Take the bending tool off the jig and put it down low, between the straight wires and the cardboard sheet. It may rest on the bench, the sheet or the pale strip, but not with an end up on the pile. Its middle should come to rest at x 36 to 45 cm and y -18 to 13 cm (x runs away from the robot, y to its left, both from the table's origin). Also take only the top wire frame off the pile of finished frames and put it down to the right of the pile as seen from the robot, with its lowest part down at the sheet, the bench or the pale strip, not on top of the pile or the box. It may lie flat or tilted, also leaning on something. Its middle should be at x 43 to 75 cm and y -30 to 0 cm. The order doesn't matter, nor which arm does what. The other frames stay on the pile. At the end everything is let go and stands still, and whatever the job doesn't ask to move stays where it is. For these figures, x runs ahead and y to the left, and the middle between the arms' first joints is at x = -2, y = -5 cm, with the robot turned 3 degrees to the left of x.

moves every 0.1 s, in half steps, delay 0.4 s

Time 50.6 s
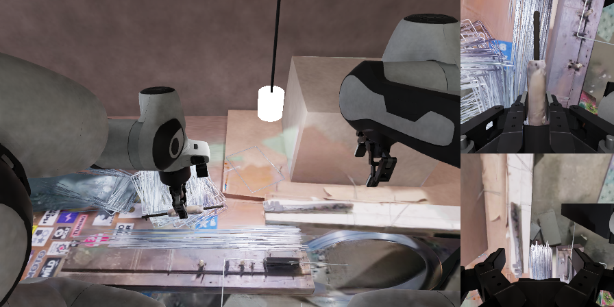C544 R568619364502600503496503400085e562538243 L461654363503599484516483403021e438529274

L567496552500482500490
L573496555499480502490
L575496559499478502490
L586496564500476500490
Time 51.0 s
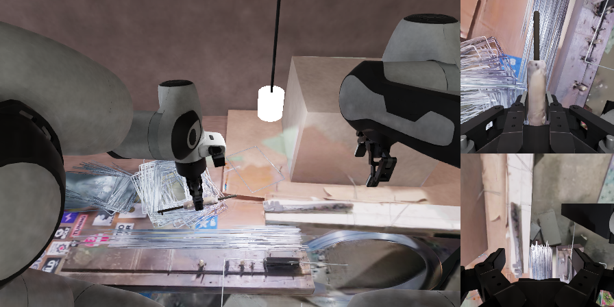C544 R568619364502600503496503400085e562538243 L471654369505599483525483405021e441529282

L571496554500482500490
L573504555500480500490
L574514556502478501490
L582518562502474501490
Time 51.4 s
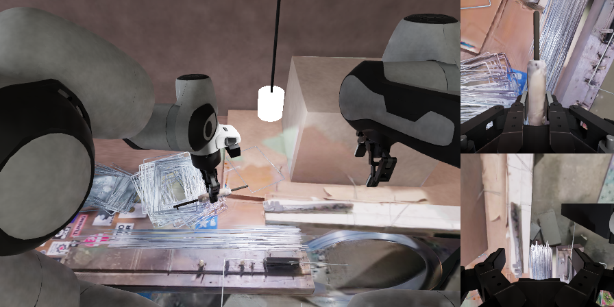C544 R568619364502600503496503400085e562538243 L479654375505598483533482407021e443529289

L580540559504476497490
L572560552503478495490
L561574547505480491490
L543586534505486491490
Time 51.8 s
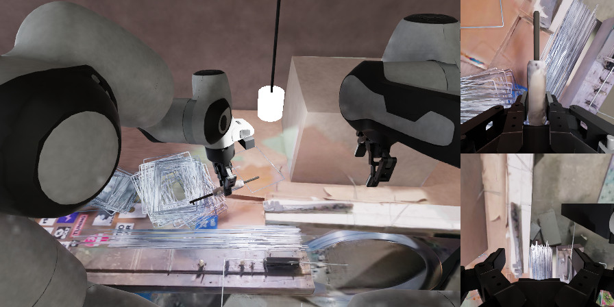C544 R568619364502600503496503400085e562538243 L489656382507598484543483411021e446530298

L530590525505490491490
L522586519507494492490
L516564513506498494490
L511554508507502495490
